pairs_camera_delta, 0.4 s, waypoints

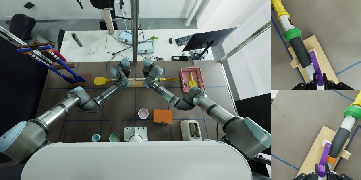R 119 -161 1251, 0 31 95, 47 84 -28, 18. L -90 -157 1253, 1 32 95, 43 -85 29, 18. Camera 1276, -1 -32 -95

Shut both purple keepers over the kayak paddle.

R: position x=+40 y=+43 z=-13 rotation rx=-0.2 ry=-9.3 rz=-28.1 grip=+1 | L: position x=-38 y=+47 z=-13 rotation rx=+0.2 ry=+9.6 rz=+28.8 grip=+5
